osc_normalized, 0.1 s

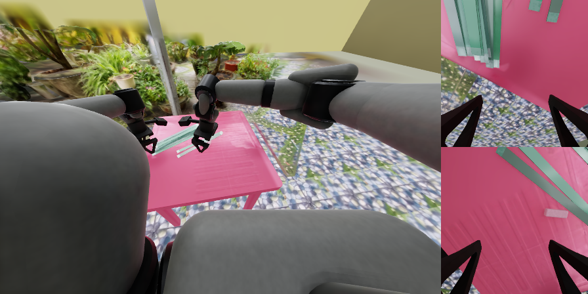R 458 128 113, 5 16 -99, 96 -28 1, 89. L 450 383 102, -4 4 -100, -70 -71 0, 89. Base. Camera 67 62 500, 69 -1 -73, 0 -100 1

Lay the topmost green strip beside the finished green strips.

[0.000, 0.000, 0.000, 0.000, 0.000, 0.000, -0.97, 0.000, 0.000, 0.000, 0.000, 0.000, 0.000, -0.98, 0.030, -0.002, -0.003]
